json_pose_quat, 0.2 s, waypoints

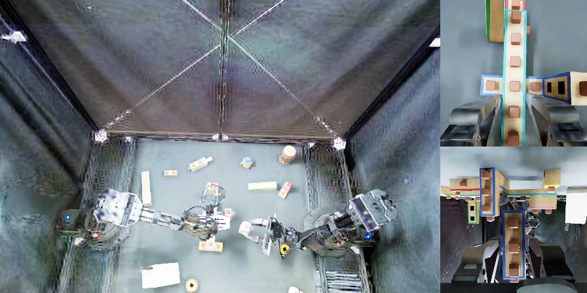R -19 -115 129, 23 95 -22, -97 24 -1, 31. L 36 24 49, 42 -7 -90, -1 -100 7, 31. Camera -220 6 1246, 44 0 -90, 3 -100 2
{"right": {"position": [-0.019, -0.115, 0.129], "rotation": [0.494, -0.485, 0.612, 0.382], "gripper": 0.031}, "left": {"position": [0.036, 0.024, 0.049], "rotation": [0.037, 0.976, 0.005, 0.217], "gripper": 0.031}}

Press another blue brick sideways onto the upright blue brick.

{"right": {"position": [0.015, -0.117, 0.109], "rotation": [0.505, -0.492, 0.603, 0.374], "gripper": 0.000}, "left": {"position": [0.034, 0.025, 0.044], "rotation": [0.029, 0.977, 0.005, 0.213], "gripper": 0.000}}
